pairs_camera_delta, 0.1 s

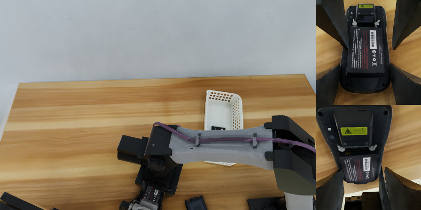R -8 250 655, -1 57 82, 95 27 -17, 62. L -28 289 652, 31 -60 74, 94 30 -15, 72. Camera 725, 4 -53 -85

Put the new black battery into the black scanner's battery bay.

R: position x=+21 y=-31 z=-10 rotation rx=+0.8 ry=-4.3 rz=-3.9 grip=+1 | L: position x=-6 y=+0 z=+4 rotation rx=-0.6 ry=-1.1 rz=-0.1 grip=-41
